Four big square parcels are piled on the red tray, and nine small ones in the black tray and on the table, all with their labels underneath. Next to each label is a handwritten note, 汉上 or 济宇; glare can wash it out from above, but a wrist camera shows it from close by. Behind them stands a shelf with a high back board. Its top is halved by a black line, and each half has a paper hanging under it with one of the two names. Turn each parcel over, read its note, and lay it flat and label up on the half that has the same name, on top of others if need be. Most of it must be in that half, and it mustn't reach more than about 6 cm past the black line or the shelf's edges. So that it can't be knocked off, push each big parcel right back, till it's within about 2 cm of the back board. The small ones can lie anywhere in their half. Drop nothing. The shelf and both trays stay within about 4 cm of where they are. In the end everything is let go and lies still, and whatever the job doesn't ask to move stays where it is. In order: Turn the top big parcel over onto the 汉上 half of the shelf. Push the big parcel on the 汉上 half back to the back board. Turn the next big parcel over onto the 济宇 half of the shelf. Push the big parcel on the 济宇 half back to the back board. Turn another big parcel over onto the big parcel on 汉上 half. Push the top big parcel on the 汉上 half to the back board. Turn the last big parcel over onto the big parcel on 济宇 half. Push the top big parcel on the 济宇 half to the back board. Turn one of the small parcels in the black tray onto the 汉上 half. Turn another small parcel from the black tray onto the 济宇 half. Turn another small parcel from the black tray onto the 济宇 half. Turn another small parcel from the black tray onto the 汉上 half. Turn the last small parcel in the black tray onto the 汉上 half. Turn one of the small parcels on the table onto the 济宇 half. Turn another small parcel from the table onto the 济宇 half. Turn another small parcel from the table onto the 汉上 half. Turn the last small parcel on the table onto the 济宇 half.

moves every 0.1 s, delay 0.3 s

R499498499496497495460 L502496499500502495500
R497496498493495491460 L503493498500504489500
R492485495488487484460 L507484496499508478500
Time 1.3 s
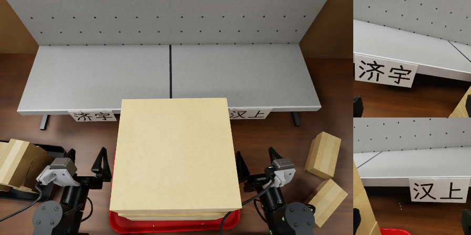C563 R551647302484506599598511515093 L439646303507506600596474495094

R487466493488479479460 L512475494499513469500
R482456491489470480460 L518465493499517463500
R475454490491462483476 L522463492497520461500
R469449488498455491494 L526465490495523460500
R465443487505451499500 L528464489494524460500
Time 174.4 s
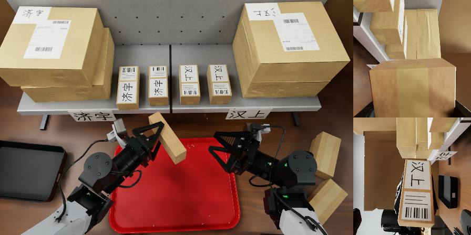C563 R521635303411500546499600498092 L489637314568504573502400504057

L499490502503499499490
L499490502503499499490
L499491502
L499492502
L500493502
L500493502
L500495501
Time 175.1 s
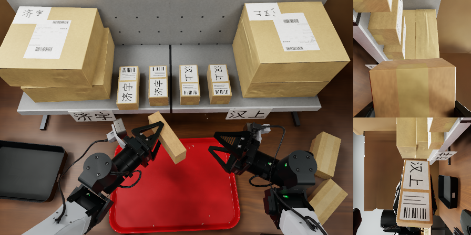C563 R521635303411500546499600498092 L489636314568503574501400503057

L500497501
L500499500
hold
hold
hold
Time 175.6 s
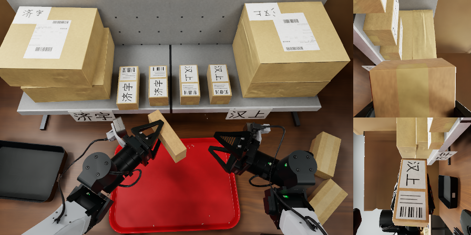C563 R521635303411500546499600498092 L489635315567502574501400502057

R490500500
R480499499499501499500
R462499498498502498500
R451496499500504497500
R450492506503506498500
R455489515504509498500
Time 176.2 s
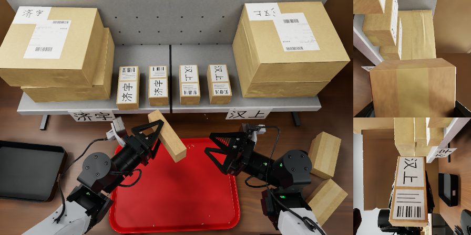C563 R516636302410502543500600494092 L489634315567501574501400501057

R465489520504509499500
R472487519505509500500
R484487515505507501500
R491488511504505501500
R496487508504504501500
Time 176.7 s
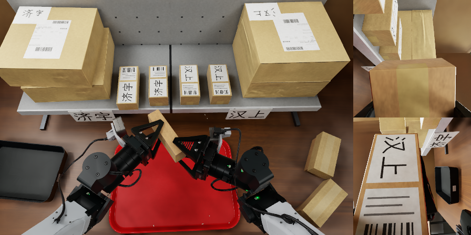C563 R496638300410507542504600491092 L489634315567501574501400501057

R495486506504502501500
R495486504504501501500
R495486503504500501500
R497490502503500501460
R498495501501500500460
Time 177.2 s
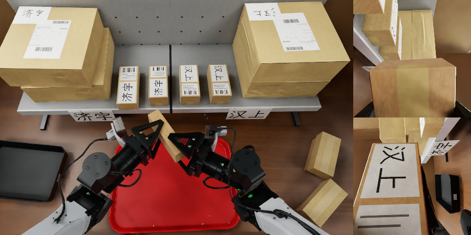C563 R494638303412507547504600492092 L489634315567501574501400501057

R499498500500500500460
R499501499500500500460
R499501499500500500460
R499501499500500500460
hold
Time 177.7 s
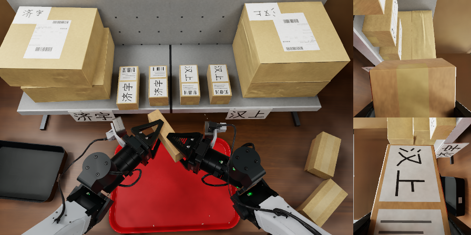C563 R493635304412504548503600495056 L489634315567501574501400501057

hold
hold
hold
hold
hold
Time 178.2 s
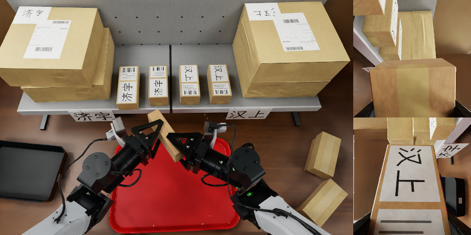C563 R493635304412504548503600495056 L489634315567501574501400501057

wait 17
L500500500500501500538
L500501500500501500538
L500501500500500500530
R502501501 L498501501
R502500501 L498501502
R502500501 L498501502
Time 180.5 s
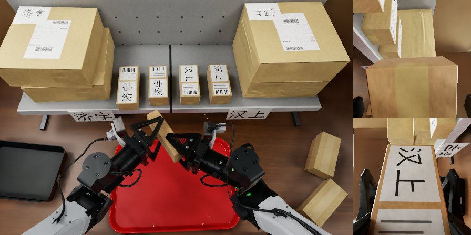C563 R493635304412504548503600496056 L489634314568501573501400501092

R502500501 L493501496
L488501491
R501498502500501499490 L474501476500498502500
R502497504501502498490 L462502466501498504500
R506489518507509490490 L451498471510493514500
R510477532514515483490 L448495480517490524500
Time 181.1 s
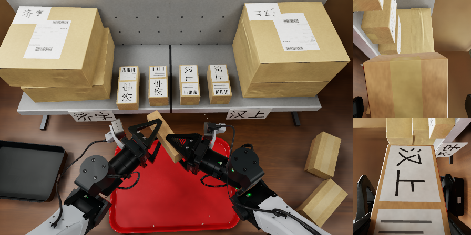C563 R493635304412505548503600496056 L487634312568502573501400501093

R513461547524520475490 L446497490521486536500
R515451555530522470490 L445497495523485543500
R518456557531521465490 L445494498521484549500
R520464558529520461490 L445488499520484552500
R519475556525518457490 L444481498518485554500
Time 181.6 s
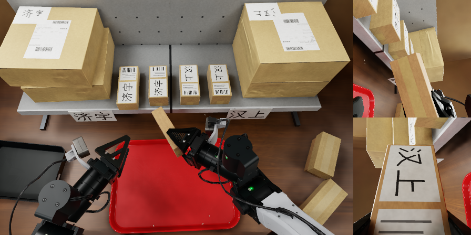C563 R495638311421524557526597495056 L465635303553508584526404493093

R519479554522516455490 L442482498515484556500
R520481553520514453490 L442484497509485557500
R521483551518512452490 L442486496504486558500
R521487550515510451490 L446486497500489554500
R520490548512509450490 L452490498496492549500
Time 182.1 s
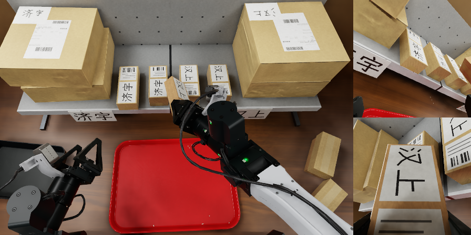C563 R501633331452542577571570507056 L440636304519517597580440495093

R518495544510507457490 L471493499496497534500
R516498539508506463490 L487492499497500522500
R512501530506505476490 L497490499500502512500
R508501524505504486490 L498489499501501506500
R505495516505503494490 L499491499501500503500
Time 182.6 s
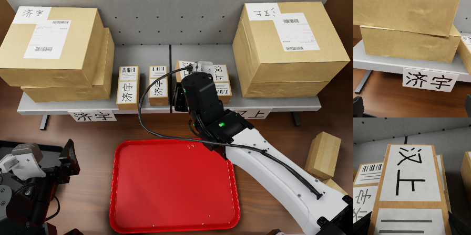C563 R507636348486552584598517505056 L420635303491522597599492511093

R503489512505502497490 L499491500
R504486509504502499490 L499491500
R504487508503503499490 L499491500
R504488508503503500490 L499493500
R504488508503503500490 L499497500
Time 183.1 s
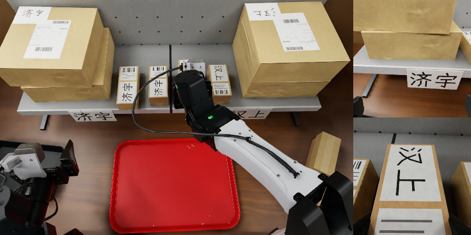C563 R508641353495552585600500506056 L420635303491522597600500510093

R503490507503503500490
R502492505
R501496502
hold
hold
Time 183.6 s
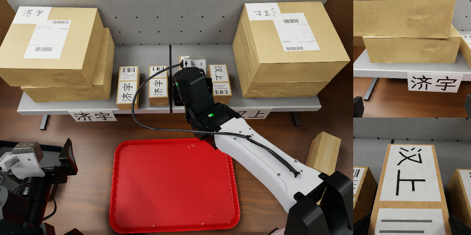C563 R509638355497550587600500504056 L420633303491520597600500509093

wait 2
R499504500
R500507500
R500515500
R501523498
R502528496497499499490
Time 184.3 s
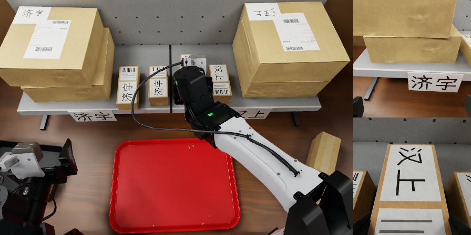C563 R509637355498549587600500503056 L419633303490520597600500510093

R504531494495499497490
R504525494495499498490
R503520493496499498490
R502518493496499498490
R502518493496499498490
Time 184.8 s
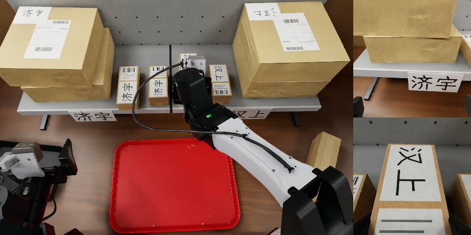C563 R509639357497547588600501502056 L419633303490520597600500510093

R502514486496499498518
R502509480496499498518
R502495467497499499516
R503479457
R511469448500499501500
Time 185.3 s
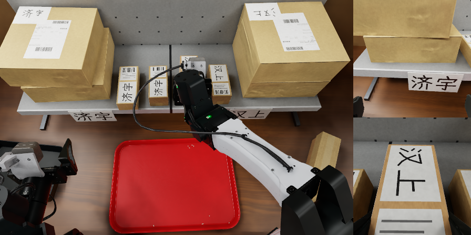C563 R509642356498548587600500502064 L419633303490520597600500510093

R522469446498499499500
R544478445493499495520
R557484445490498493520
R566490446487499492510
R568493449485499492500
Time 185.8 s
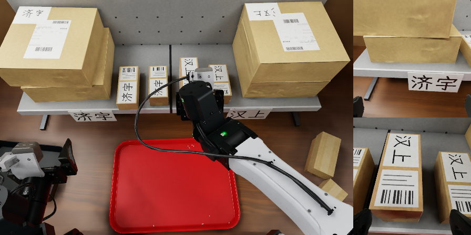C563 R515634339499554584600495504078 L419633303490520597600500510093

R567500453483501494500
R567501458483504496500
R567501464484508500500
R567499469485511503500
R568505474485515506500
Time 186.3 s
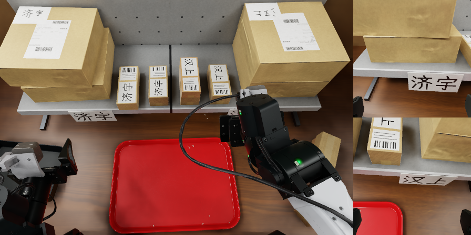C563 R547630316514571569598482499092 L419633303490520597600500510093

R568510478485517508500
R567519486486516512500
R566524492487515514500
R564529499490511517500
R563532504493509518500
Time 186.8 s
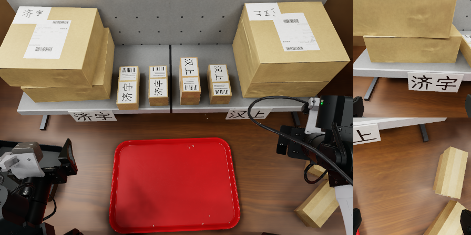C563 R583634302530586541594481472092 L419633303490520597600500510093

R556532510496504517500
R550529515500501516500
R529516515503498511500
R513506513504497507500
R499496511505496504500
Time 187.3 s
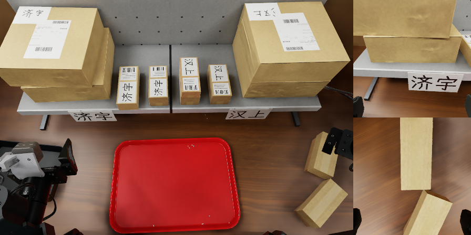C563 R614649299519596518587492451092 L419633303490520597600500510093

R497494509505497503500
R496496506504497503500
R495497505504498503500
R496497505503498503500
R496497505503499503500
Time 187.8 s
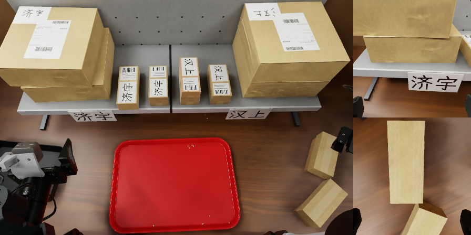C563 R621653301513597518588497452092 L419633303490520597600500510093

R496498504503499502500
R497499502
R497500501
hold
hold
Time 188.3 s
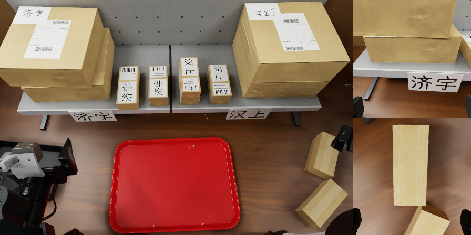C563 R621652303511597521588500453092 L419633303490520597600500510093

hold
R502510504
R505519509
R509540519
R509560523496501503500
R506572522495502504500
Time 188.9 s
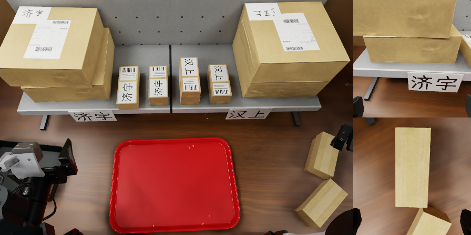C563 R621652304512596524588501453092 L419633303490520597600500510093

R503572521495502504500
R500561513495502503500
R499554508495502503500
R496539501495502502500
R495528498496502502500
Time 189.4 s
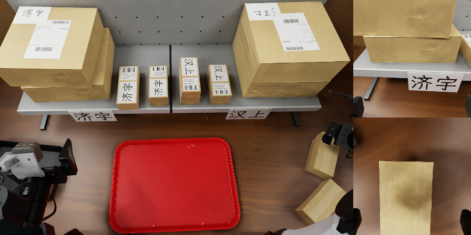C563 R629672316513596526588501453092 L419633303490520597600500510093

R493518496496502501500
R494514496496502501500
R493514494496501501500
R494514494496501501500
R494514494496501501500
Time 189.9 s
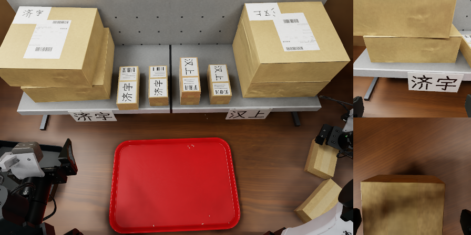C563 R630681318512596525588502453092 L419633303490520597600500510093

R494513494496501501500
R495511495496501501460
R497506497498501500460
R499503498499501499460
R499502498499501500460
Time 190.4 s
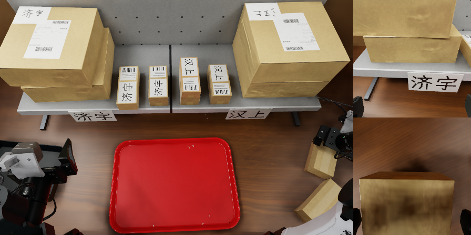C563 R628684318510597523588502452082 L419633303490520597600500510093

R499502498499501500460
R499502498499501500460
R500502498
R499502498
R499502498
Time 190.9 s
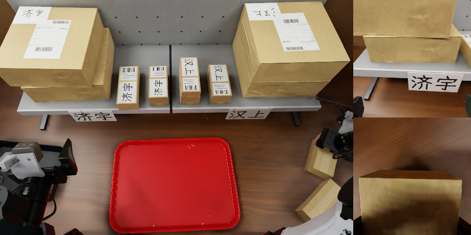C563 R628684317510597522588502452062 L419633303490520597600500510093

R499502498
R500502498
R499502498
R499502498
R500502498
R501496500 L508500500501503493500
R502490503 L516500500503506486500
R502469505 L532500501504512471500
R503449508 L545501502506518460500
R488439512505496496490 L555503502503523452500
R471436513509493494490 L559509501498527447500
R444441508513492494490 L560511500491529446500
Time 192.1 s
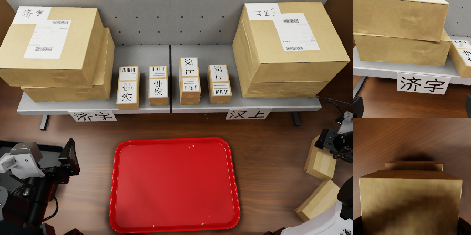C563 R626682315507598517587503451062 L424632303499518598599485504093

R428450502515492496490 L560513499486531446500
R419461498517495499490 L559515499479533449500
R418465498519497502490 L558516497474534451500
R416466498522499507490 L557516496469536455500
R415465498525501511490 L556517494466537458500
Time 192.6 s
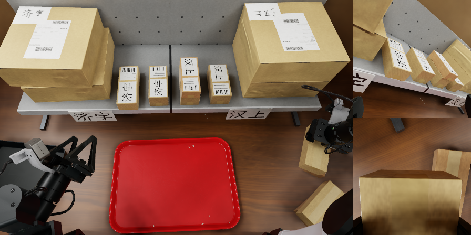C563 R610666317510597524591501460062 L442629305536506593575438475093

R414466498528502518490 L552517492464535465500
R413467497528503523490 L548517489463533470500
R412468495527503532490 L533511488473524480500
R411469494525502538490 L521506490481515488500
R413471492521500546490 L512500491491508494500
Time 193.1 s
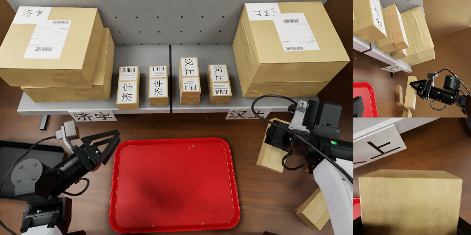C563 R571655317502584555594517470062 L464632306578501563516403481093

R415473490516498551490 L508497494497505497500
R422475489509496555490 L506497496499503498500
R427477488504494555490 L505497496500503499500
R436480488499491553490 L505497497
R442485488495489549490 L505497497
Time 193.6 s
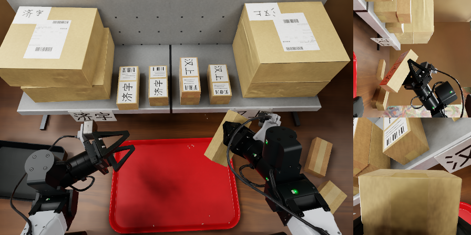C563 R534644318467548581573567490062 L470635305586502550501400501093

R452491490492488542490 L504498498
R458493491491487536490 L502498499
R474495493492491524490 L501498499
R485497494493493514490
R493493496497496508490
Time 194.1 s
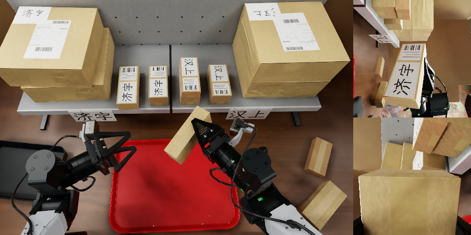C563 R509636316438508578518598504062 L471635304588501548500400502093

R495490497500496505490
R496491497501497503490
R496491497502497502490
R497491497502497501490
R497491497503497501490
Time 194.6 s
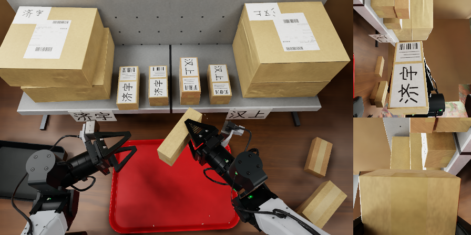C563 R505638315434504575502600496062 L471634304588501548500400502093

R497491498503498501490
R498491499503498501490
R499493499
R499493500
R500494501
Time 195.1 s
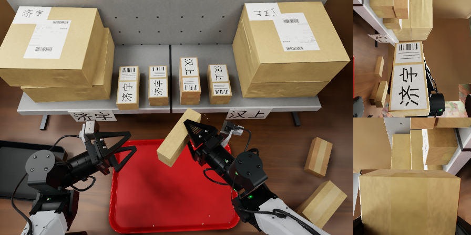C563 R504637315432503574501600496062 L471634304588501548500400501093

R501495501
R501495501
R500496501
R500497502
R500498502
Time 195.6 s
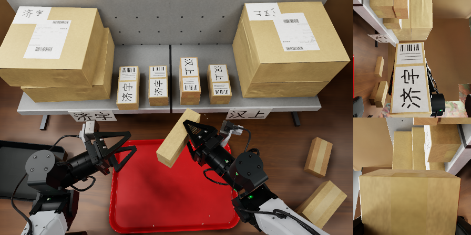C563 R503636314431502572500600497062 L471634304588501548500400501093

R500498501
R499498501
R499498501
R500498501
R500498502
R500498501
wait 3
L509500499
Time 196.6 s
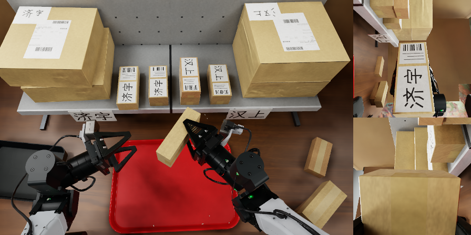C563 R503635314431501572500600498062 L471634304588501548500400501093

L519501497
L536501496499498499500
L545503498498495499500
L545506504497492499500
L539507513497488499500
L528507520496487499500
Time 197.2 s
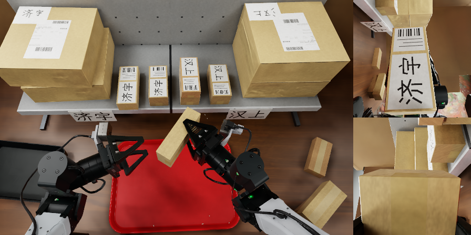C563 R503635314431501572500600499062 L482633299592500540500400500093

L521503522497487499500
L509500520499489499500
L501500515499491500500
L497501511499493500500
L497501508500495500500
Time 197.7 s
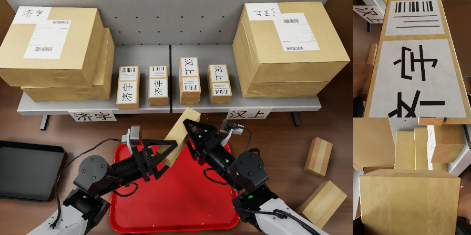C563 R503635314431501572500600499062 L499635299591501542500400502093

L498501506499496500500
L498502506499497500500
L498502504499497500460
L499502503499498500460
L499501502500499500460
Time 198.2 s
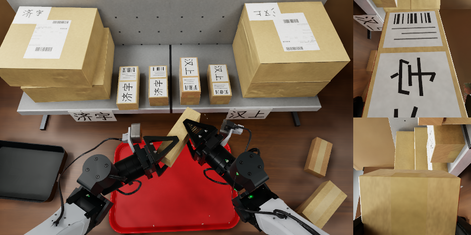C563 R503635314431501572500600498062 L499634301589501546500400502093

L499501501500499500460
L499501501500499500460
L499501501500499500460
hold
hold
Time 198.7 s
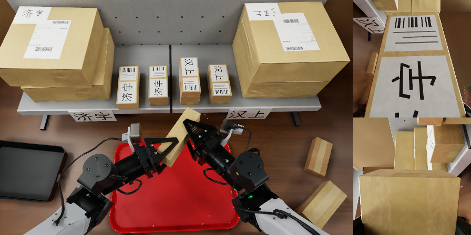C563 R503635314431501572500600498062 L499635302588501547500400502062

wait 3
R500500500500500500531
R500500500500500500531
R500501500500500500525
L501500497
L502500496
L502500496
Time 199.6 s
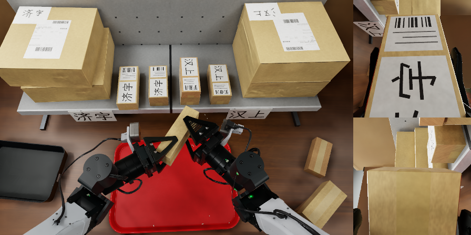C563 R503635314431501573500600499091 L498635303587501550500400503062

L502500496
R505502495 L502500497
R510503489 L501500497
R525504475499501498500 L500499497501501501490
R539512464497502496500 L498498499501500502490
R549517469498507489500 L488493506506493510490
R551518480500510482500 L479485513513486517490
